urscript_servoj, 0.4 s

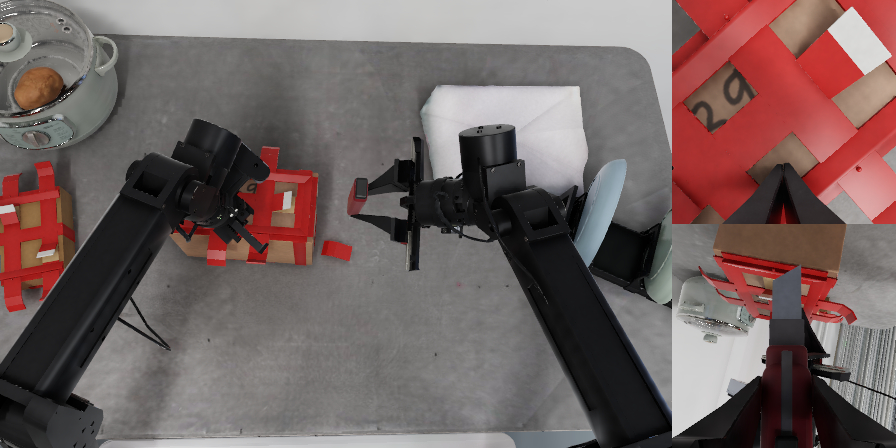R joints 14 100 90 -42 -51 119, 386 -68 250, 16 85 -51, -98 7 -19, 28. L joints -23 114 108 -67 6 21, 401 109 150, 17 -20 -96, -71 -71 2, 0. Camera 147 2 880, 32 -5 -95, -2 -100 5
servoj([0.2525, 1.7399, 1.5785, -0.7414, -0.8964, 2.0845]) # right
rq_move(174) # right
servoj([-0.4074, 1.9924, 1.8851, -1.1776, 0.0970, 0.3608]) # left
rq_move(255) # left

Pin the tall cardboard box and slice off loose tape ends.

servoj([0.2702, 1.7335, 1.5665, -0.7118, -0.8835, 2.1108]) # right
rq_move(255) # right
servoj([-0.4100, 1.9956, 1.8942, -1.1969, 0.0902, 0.3595]) # left
